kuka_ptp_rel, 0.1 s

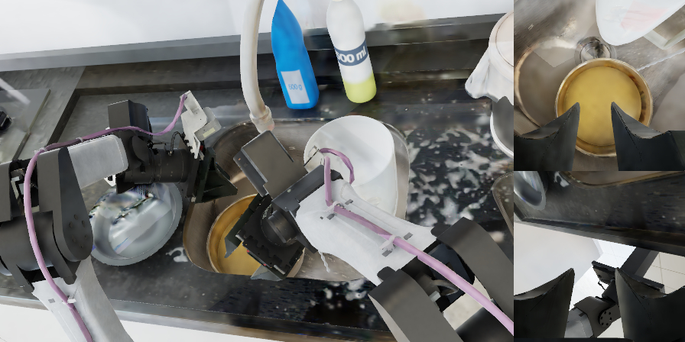R joints 47 95 67 -27 -17 75, 221 125 134, 16 60 -79, -33 -72 -61, 44. L joints 16 112 69 -25 50 53, 409 231 49, 44 -67 -60, -77 -62 13, 34. Camera -124 -194 847, 53 36 -77, 21 -93 -29

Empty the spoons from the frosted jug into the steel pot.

R: PTP_REL {A1 -1.37, A2 -2.59, A3 -1.00, A4 -1.87, A5 -0.81, A6 -1.55}
R: GRIP(44.9)
L: PTP_REL {A1 -1.24, A2 0.43, A3 -1.91, A4 2.83, A5 1.68, A6 0.56}
L: GRIP(34.0)
